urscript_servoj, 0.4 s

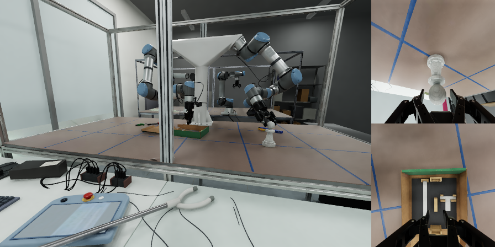R joints 31 -39 82 -94 111 -12, 455 -17 94, -1 -1 -100, 98 -19 -1, 40. L joints -47 -99 -99 -109 -79 91, 613 543 133, 55 38 -74, -58 82 0, 75. Camera 1688 256 341, -95 -23 -20, -24 97 0
servoj([0.5466, -0.6746, 1.4386, -1.6319, 1.9403, -0.2091]) # right
rq_move(139) # right
servoj([-0.8272, -1.7222, -1.7220, -1.9022, -1.3868, 1.5878]) # left
rq_move(38) # left

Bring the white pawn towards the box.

servoj([-0.8300, -1.7244, -1.7151, -1.9072, -1.3883, 1.5892]) # left
rq_move(48) # left
